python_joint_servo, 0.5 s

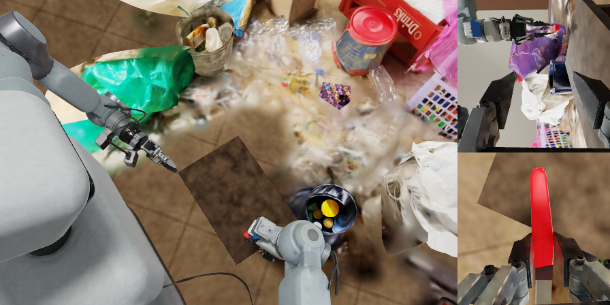R joints -18 38 -46 105 -13 -21 -68, 323 -156 205, -10 18 -98, 88 47 0, 21. L joints 49 -26 58 -76 69 -10 -72, 220 163 245, 32 -95 0, 0 1 -100, 55. Camera 170 -207 1371, 18 27 -95, 84 -54 0
right.servo_j([-0.310, 0.655, -0.810, 1.834, -0.219, -0.365, -1.191])
right.gripper.move(0.021)
left.servo_j([0.850, -0.460, 1.004, -1.333, 1.209, -0.168, -1.255])
left.gripper.move(0.055)

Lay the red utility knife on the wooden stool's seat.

right.servo_j([-0.244, 1.012, -0.884, 1.716, -0.298, -0.518, -1.269])
right.gripper.move(0.003)
